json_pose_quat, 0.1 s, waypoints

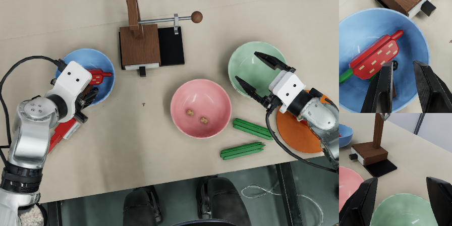R 345 -158 131, 74 65 -19, 68 -70 22, 54. L 356 170 74, 45 -46 -76, -71 -71 1, 21. Camera 146 27 816, 19 -2 -98, -12 -99 0
{"right": {"position": [0.345, -0.158, 0.131], "rotation": [0.155, -0.687, -0.353, -0.616], "gripper": 0.054}, "left": {"position": [0.356, 0.170, 0.074], "rotation": [0.136, 0.868, -0.357, 0.317], "gripper": 0.021}}

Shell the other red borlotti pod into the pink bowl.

{"right": {"position": [0.302, -0.239, 0.098], "rotation": [0.181, -0.730, -0.392, -0.530], "gripper": 0.033}, "left": {"position": [0.346, 0.182, 0.116], "rotation": [0.143, 0.854, -0.349, 0.358], "gripper": 0.032}}
